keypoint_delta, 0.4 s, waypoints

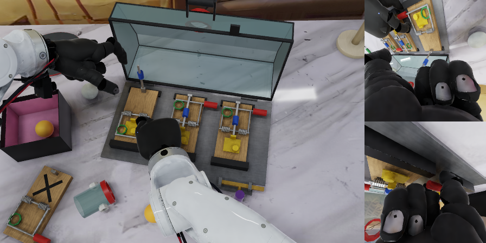R -89 676 318, -25 94 22, -20 17 -97, 29, tips -57 -110 191, -45 -148 201, -50 -116 104, -25 -109 113, -14 -107 107. L -168 552 402, 66 71 -25, 6 28 96, 72, tips -44 94 214, -29 179 219, -23 116 122, -2 109 119, 11 106 111. Camera 698, -3 88 48, 100 4 0

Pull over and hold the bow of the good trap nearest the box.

R500500500499501495501500504m500500500r500500500 L493536500505497500510485494t500500500l500500500
